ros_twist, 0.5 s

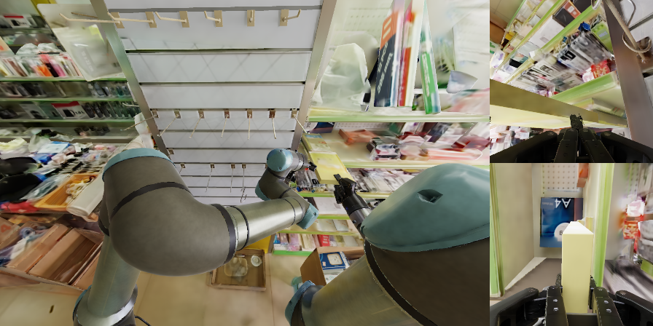R 564 -408 60, 99 11 -1, -1 0 -100, 29. L 643 -295 92, 59 -60 -54, 71 70 0, 0. Camera 72 -15 594, 75 2 -67, 2 -100 -1

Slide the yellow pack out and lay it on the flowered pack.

right_twist: {linear: {x: 0.009, y: 0.000, z: 0.027}, angular: {x: 0.00, y: 0.00, z: 0.00}}
right_gripper: {position: 0.000}
left_twist: {linear: {x: -0.014, y: 0.014, z: 0.002}, angular: {x: 0.00, y: 0.00, z: 0.00}}
left_gripper: {position: 0.015}
